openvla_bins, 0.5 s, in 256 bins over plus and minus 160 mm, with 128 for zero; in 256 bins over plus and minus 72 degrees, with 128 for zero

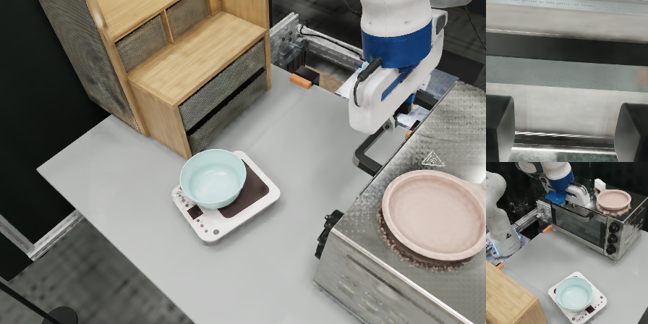R 242 -75 638, 26 71 65, 67 -62 40, 31. Camera 715, -8 -61 -79

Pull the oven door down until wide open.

115 132 156 127 130 127 99
